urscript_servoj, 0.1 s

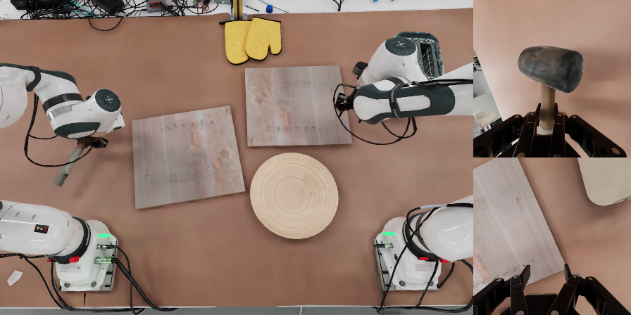R joints 21 -4 -1 -152 0 148 42, 399 -375 109, 0 0 -100, -37 -93 0, 66. L joints -8 -1 -4 -159 56 134 -45, 334 574 71, 0 60 -80, -28 -77 -58, 26. Camera -97 -4 1034, 36 3 -93, -1 -100 -3
servoj([0.3708, -0.0710, -0.0224, -2.6457, 0.0057, 2.5895, 0.7412]) # right
rq_move(66) # right
servoj([-0.1393, -0.0093, -0.0689, -2.7742, 0.9827, 2.3378, -0.7844]) # left
rq_move(182) # left

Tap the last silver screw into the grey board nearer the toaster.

rq_move(65) # right
servoj([-0.1363, 0.1300, -0.0607, -2.6863, 1.1330, 2.3413, -0.9308]) # left
rq_move(254) # left
